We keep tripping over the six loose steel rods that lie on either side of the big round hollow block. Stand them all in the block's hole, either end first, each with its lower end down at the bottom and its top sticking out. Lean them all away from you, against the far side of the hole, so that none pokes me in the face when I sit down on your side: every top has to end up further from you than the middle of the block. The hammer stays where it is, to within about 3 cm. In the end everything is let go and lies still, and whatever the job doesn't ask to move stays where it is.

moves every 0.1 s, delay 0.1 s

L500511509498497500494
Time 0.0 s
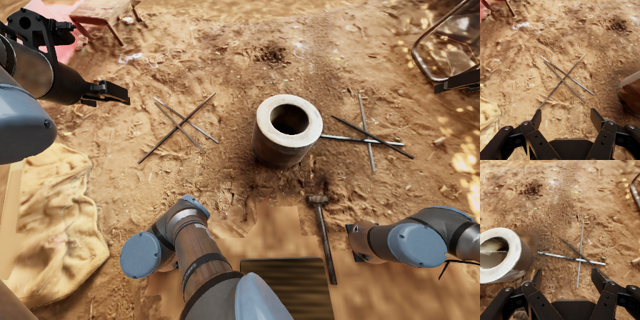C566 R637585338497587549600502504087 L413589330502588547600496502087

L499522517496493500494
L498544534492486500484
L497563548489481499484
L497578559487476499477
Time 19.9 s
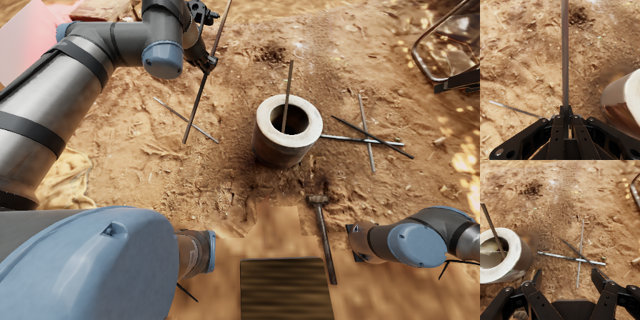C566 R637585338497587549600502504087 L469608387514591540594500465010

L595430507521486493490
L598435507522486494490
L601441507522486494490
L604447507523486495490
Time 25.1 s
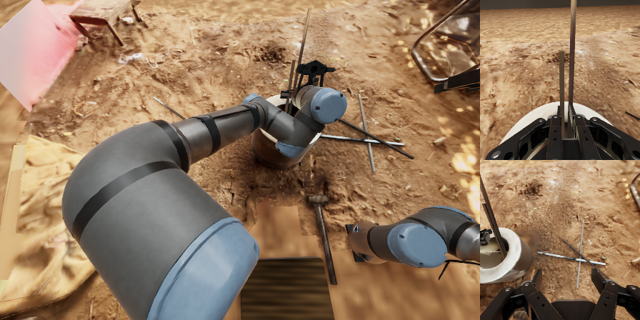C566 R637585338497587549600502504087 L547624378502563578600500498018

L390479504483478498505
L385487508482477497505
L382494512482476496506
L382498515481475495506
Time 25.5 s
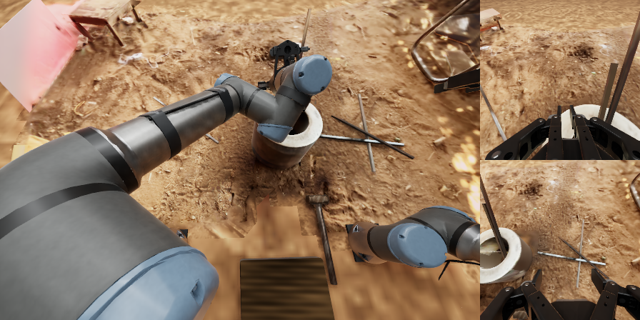C566 R637585338497587549600502504087 L522618379489573567599500516020

L382503517482475494505
L382507519482475494500
L383511520483476493500
L384517520483476492500
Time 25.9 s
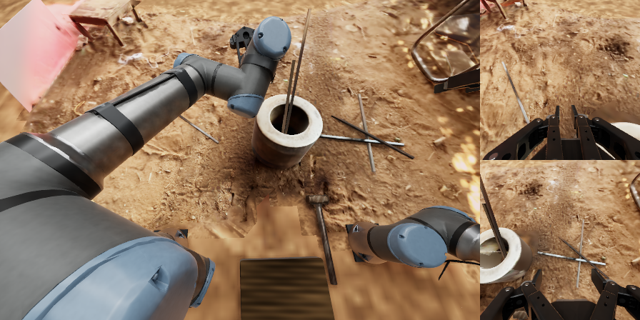C566 R637585338497587549600502504087 L497619383481582554594500533024

L386526520484477491500
L388533519485477490500
L393543519486478490500
L396553518487478490500
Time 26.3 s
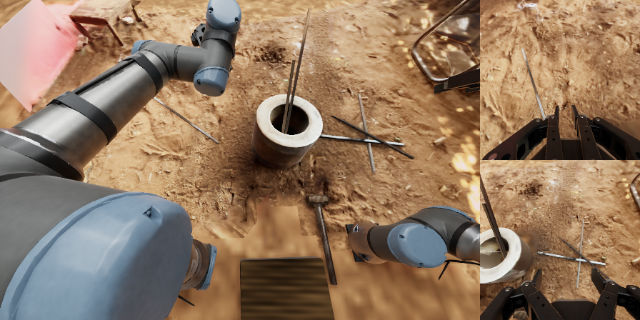C566 R637585338497587549600502504087 L466625388477591535585500553026

L403563517488479490505
L408571515489480490505
L415581513490482490505
L422589511491484491505
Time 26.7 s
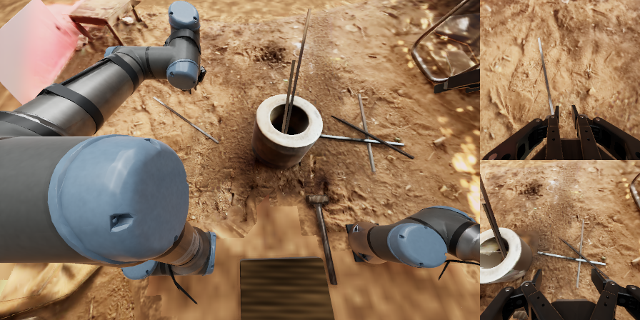C566 R637585338497587549600502504087 L442639392480596522574500567028

L432590509492486492500
L441590508494488493500
L454579506495491494500
L465568504497493495500
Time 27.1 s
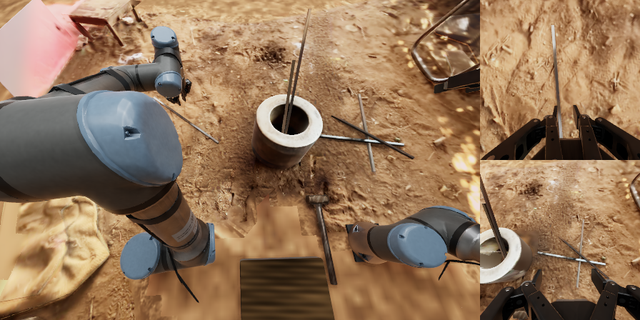C566 R637585338497587549600502504087 L425660395485598513565500576031

L477547502498495497500
L486530501499497498500
L493517501
L496509501
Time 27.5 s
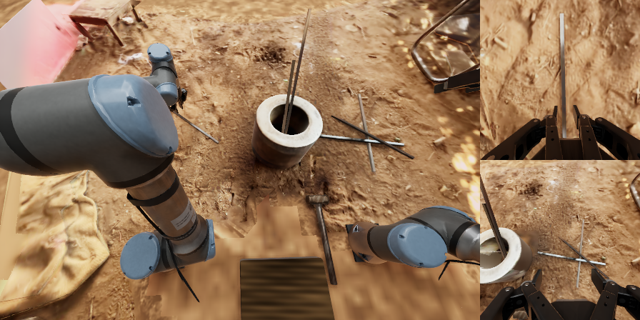C566 R637585338497587549600502504087 L419673395487599510562500579031

L498505501
L499503501
hold
hold
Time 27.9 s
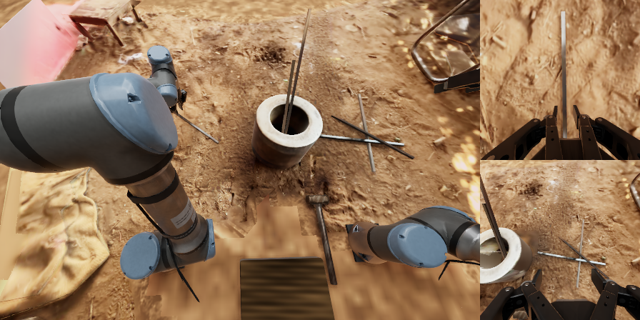C566 R637585338497587549600502504087 L418674395487599510561500579031

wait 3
L501506499496500496500
L501514499493500491500
L501522500491500489500
L501528500490500487500
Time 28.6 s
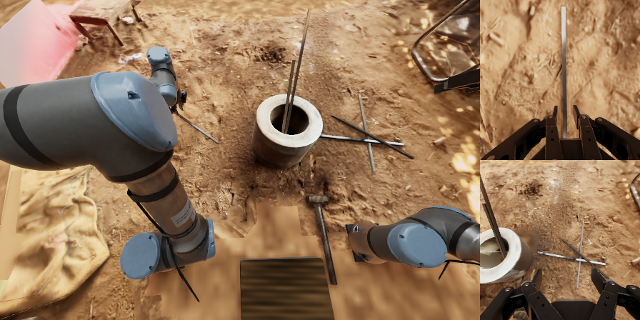C566 R637585338497587549600502504087 L418676395490599507561500579031

L501530501493500490500
L501530501495500493500
L500526501497500496500
L500523501
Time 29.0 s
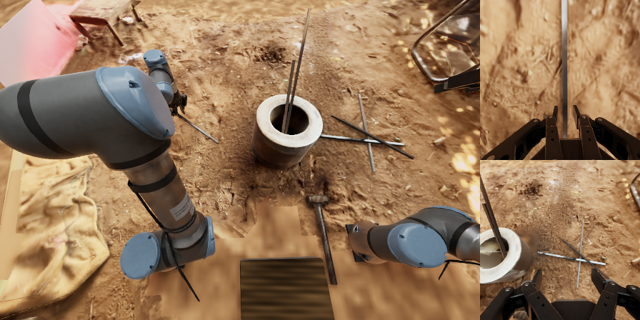C566 R637585338497587549600502504087 L418683395499600501561500579031

L500515501
L500509501
L500505500
L500503500
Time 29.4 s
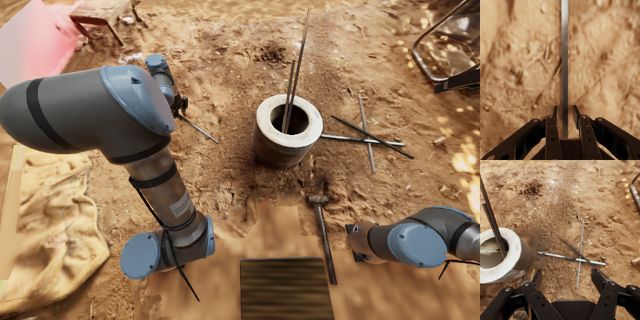C566 R637585338497587549600502504087 L418688395500600500561500579031

hold
hold
hold
hold
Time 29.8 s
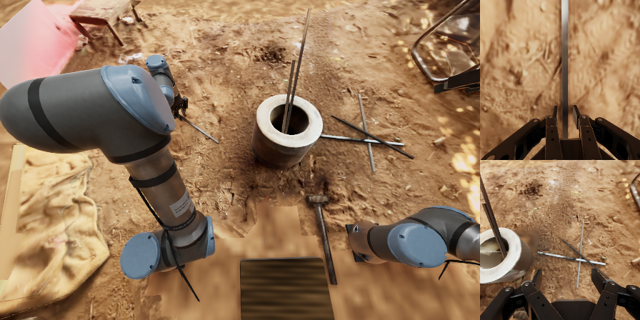C566 R637585338497587549600502504087 L418688395500600500561500579031

hold
L500499500500500500468
L500500500500500500468
L500500500500500500468
hold
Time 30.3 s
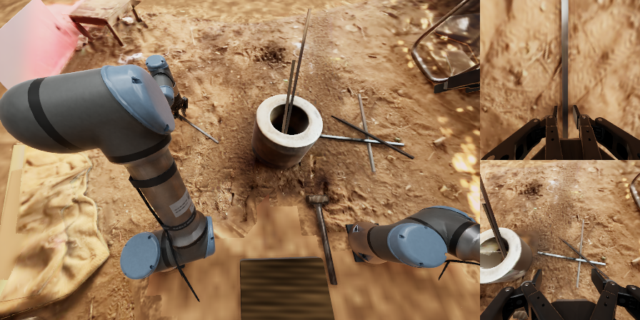C566 R637585338497587549600502504087 L418688395500600500561500579027

L500500500500500500478
L500500500500500500490
L500500500500500500490
L501490500501501501490
L502480500
L511457499502503503490
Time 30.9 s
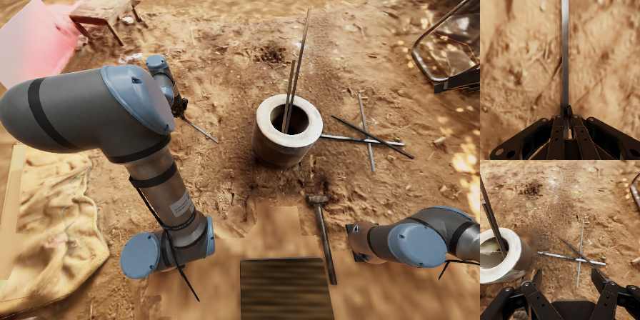C566 R637585338497587549600502504087 L418688395500600500561500579010

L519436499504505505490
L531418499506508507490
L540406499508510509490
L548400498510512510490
